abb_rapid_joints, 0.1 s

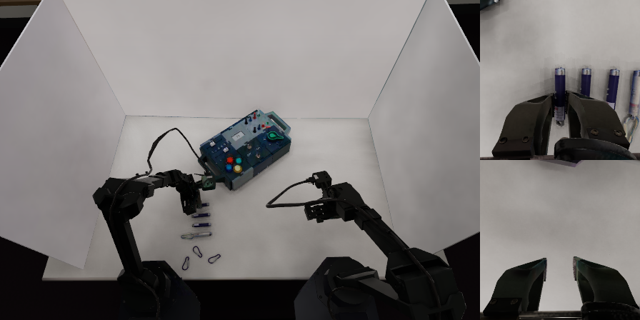R joints 9 -23 55 -1 57 0, 196 -259 154, 0 -1 -100, -17 98 -1, 29. L joints -10 20 36 -26 37 90, 308 172 28, -7 -27 -96, -99 -13 11, 11. Camera -127 5 1078, 51 0 -86, -3 -100 -2
T_ROB_R: MoveAbsJ [9.4,-22.9,54.5,-1.2,57.3,0.3], vmax, fine, tool0;
T_ROB_R: g_MoveTo 29.5;
T_ROB_L: MoveAbsJ [-10.0,20.4,35.7,-26.4,37.3,90.3], vmax, fine, tool0;
T_ROB_L: g_MoveTo 11.5;

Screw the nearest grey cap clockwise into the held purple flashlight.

T_ROB_R: g_MoveTo 30.2;
T_ROB_L: MoveAbsJ [-11.4,20.8,36.2,-26.3,34.0,93.6], vmax, fine, tool0;
T_ROB_L: g_MoveTo 0.0;
